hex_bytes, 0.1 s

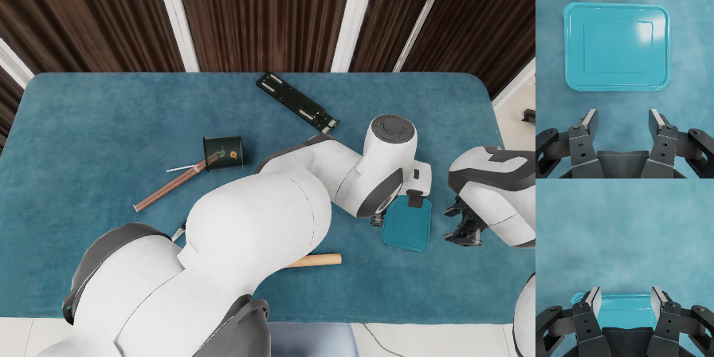R 437 813 246, -17 98 2, -24 -3 -97, 53. L 267 812 286, 19 98 -8, -23 -3 -97, 53. Camera 868, 0 91 41, 100 0 0

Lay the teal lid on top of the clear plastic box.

8017FA84180D7F67FD5EC7F98018428008008005EC
